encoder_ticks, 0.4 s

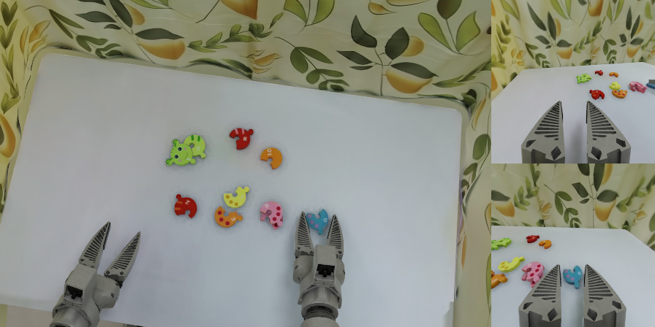R joints -108 -3 -6 -148 3 -53 -9, 454 -198 37, 84 0 -54, 1 -100 0, 59. L joints 132 14 -11 -155 -15 33 -4, 373 216 74, 85 -18 -49, -20 -98 0, 59. Camera 227 -64 1247, 27 3 -96, 11 -99 0
819,2014,1980,362,2084,1449,1950,59,3545,2213,1919,279,1876,2426,2008,59

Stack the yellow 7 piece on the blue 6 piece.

823,2019,1979,317,2084,1401,1948,61,3545,2213,1919,279,1876,2426,2008,61
